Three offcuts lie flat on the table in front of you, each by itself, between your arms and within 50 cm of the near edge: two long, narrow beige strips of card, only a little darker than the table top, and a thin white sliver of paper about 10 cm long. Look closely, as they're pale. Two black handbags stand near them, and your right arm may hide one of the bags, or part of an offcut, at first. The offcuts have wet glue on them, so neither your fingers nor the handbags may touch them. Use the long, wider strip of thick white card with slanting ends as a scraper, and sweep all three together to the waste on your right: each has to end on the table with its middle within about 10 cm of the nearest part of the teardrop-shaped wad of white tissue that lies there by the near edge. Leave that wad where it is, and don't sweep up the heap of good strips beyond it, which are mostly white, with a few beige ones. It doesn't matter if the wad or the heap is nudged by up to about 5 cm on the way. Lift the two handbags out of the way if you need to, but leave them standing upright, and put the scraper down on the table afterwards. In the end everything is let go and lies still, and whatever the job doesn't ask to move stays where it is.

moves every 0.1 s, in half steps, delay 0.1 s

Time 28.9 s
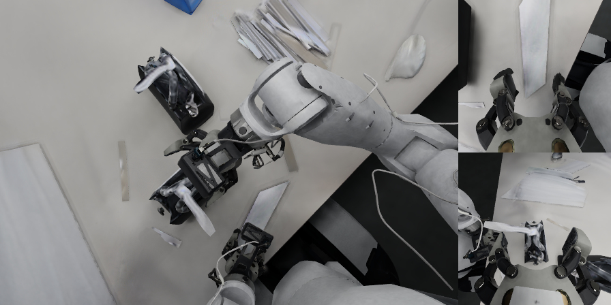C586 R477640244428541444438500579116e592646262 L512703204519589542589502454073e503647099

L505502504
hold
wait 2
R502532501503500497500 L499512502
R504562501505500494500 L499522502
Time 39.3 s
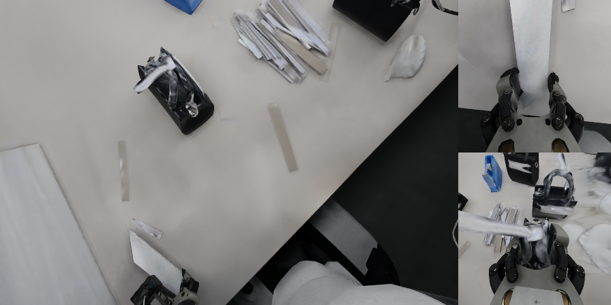C586 R590656371434548557565500576049e648611259 L464706176467592522561503579053e523641093

R502504510503502503500 L502500507500494500500
R501502508 L502500507500494500500
R501504508 L501500508500494500500
R502506510502502501500 L502500507501494498500
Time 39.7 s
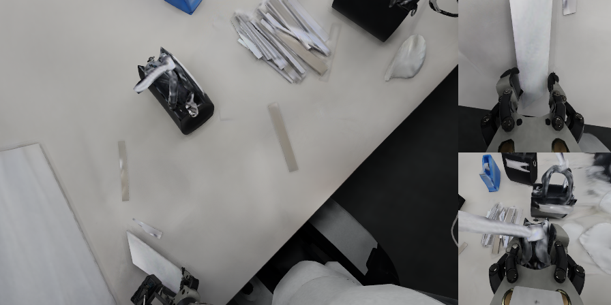C586 R591659372434548558566500575049e647611259 L464706177465591520556503582053e524642095

R499498507 L502500504
R498492506
R498492506
R498492506
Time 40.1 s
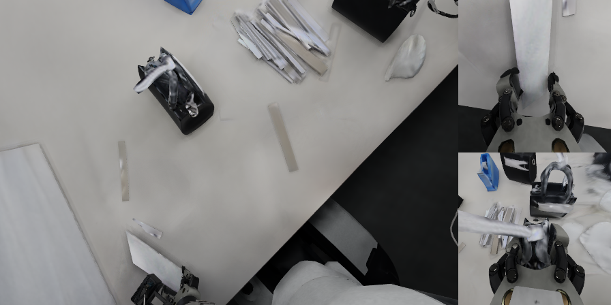C586 R592660373434548559567500574049e647611260 L464706177465592520555503583053e525643096

R499492504
R497490503
R497492503
R499496502
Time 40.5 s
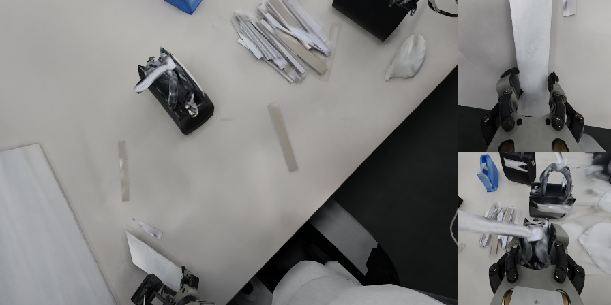C586 R592659373435547559567500574049e647611260 L464706177465592520555503584053e525643096

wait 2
R497506500 L506518502500496500500
R497514500 L510536503498492499500
R503520500 L519528518497496497500
R504520501 L521506532
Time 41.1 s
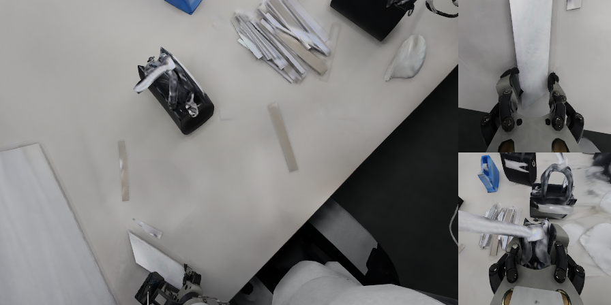C586 R591660373434546559567500574049e646611261 L466711178465592518552503585053e526644098

R504518498 L530498552
R505518497 L536500560500500497500
R507516495498502496514 L540500565
R507516495 L537498566500502497500
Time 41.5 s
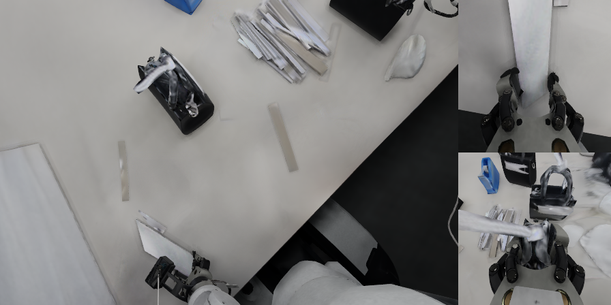C586 R590660374433545560567500574049e646611261 L471711186466592517552503585053e527647104

R505516494497500497525 L538498564500512497500
R504512495497500497517 L537498563500520497500
R504508498498500499536 L529498554498530499500e493510528
R503502500500500500528 L522498549498538499500e488510521
